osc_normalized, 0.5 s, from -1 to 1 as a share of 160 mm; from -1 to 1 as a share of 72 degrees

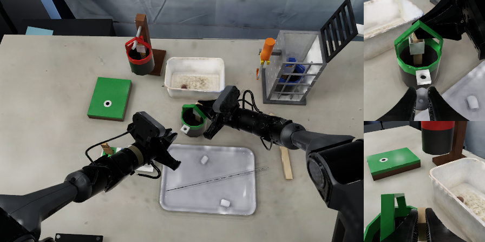R 415 -7 98, 47 82 -33, 87 -50 -1, 7. L 316 71 115, 65 -53 -54, -63 -78 1, 13. Camera -3 4 850, 44 5 -90, 5 -100 -3

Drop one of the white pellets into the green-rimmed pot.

[-0.002, -0.027, 0.051, 0.003, -0.008, 0.005, 0.56, 0.005, 0.004, 0.000, 0.000, 0.000, 0.000, 0.85]
